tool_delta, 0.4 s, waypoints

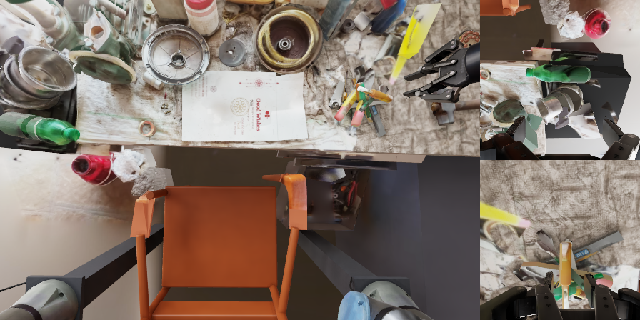R 434 498 230, -30 95 5, -16 0 -99, 39. L -599 215 0, -1 89 46, -100 -2 2, 87. Camera 625, 0 100 8, 100 0 0

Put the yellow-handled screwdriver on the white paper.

R513498580499500498501
